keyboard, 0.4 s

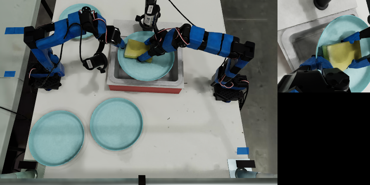R 24 528 339, -67 72 20, 27 -2 96, 43. L -43 521 348, 51 86 9, 81 -44 -39, 3. Camera 669, 1 94 34, 100 -1 0

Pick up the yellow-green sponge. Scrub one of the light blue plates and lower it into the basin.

R> a3 f1 s34 q4 l1 x2 L> w1 e2 x3
